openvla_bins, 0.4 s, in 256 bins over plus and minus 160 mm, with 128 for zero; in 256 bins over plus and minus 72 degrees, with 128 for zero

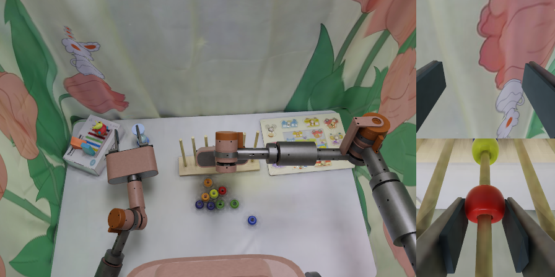R 36 34 1168, -3 -12 99, -100 7 -2, 27. L -254 -20 1145, -22 -86 46, -98 20 -8, 59. Camera 1171, -2 -47 -88

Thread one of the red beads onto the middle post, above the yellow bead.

128 142 155 128 128 128 0 128 128 128 128 128 128 195
